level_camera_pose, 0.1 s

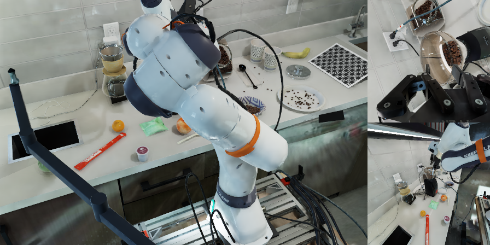R -45 586 1255, 14 67 73, -14 74 -66, 46. Camera 966, 0 64 77, 100 0 0
R489646564514567573486574434046

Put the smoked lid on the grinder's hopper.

R485646552514575564483566427060
